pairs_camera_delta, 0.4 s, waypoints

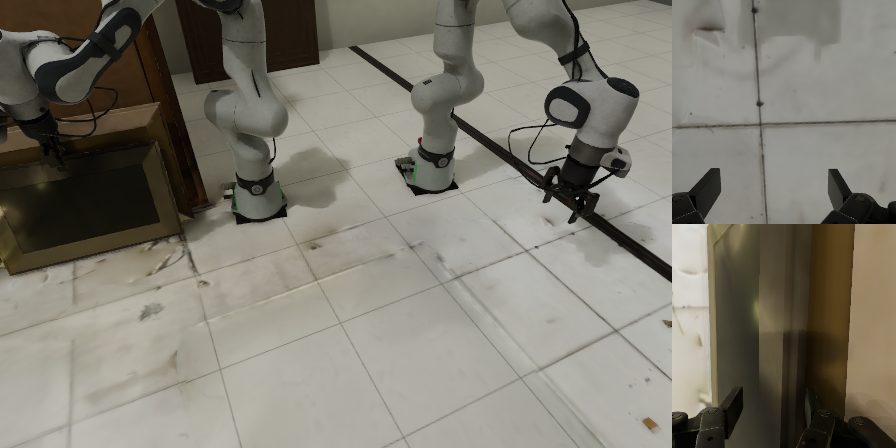R -729 -170 1107, -12 53 84, -37 -81 46, 55. L 595 -31 1116, -3 75 66, 39 62 -69, 87. Camera 899, 0 -75 -66

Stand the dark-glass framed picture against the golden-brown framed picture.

R: position x=+8 y=-16 z=-43 rotation rx=+2.7 ry=+0.8 rz=+1.9 | L: position x=+0 y=+0 z=+0 grip=+1
